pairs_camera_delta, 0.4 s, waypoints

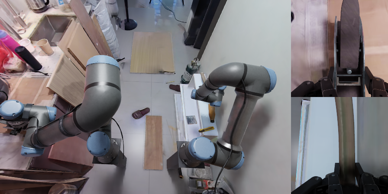R 586 -41 1306, 15 14 98, 99 -8 -14, 27. L -701 164 804, -52 38 76, 11 -86 50, 46. Camera 839, 1 -50 -87

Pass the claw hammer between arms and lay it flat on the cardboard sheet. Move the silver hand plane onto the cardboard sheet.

R: position x=+0 y=+0 z=+0 grip=-27 | L: position x=-3 y=-12 z=+7 rotation rx=+0.0 ry=+0.8 rz=+1.4 grip=-40
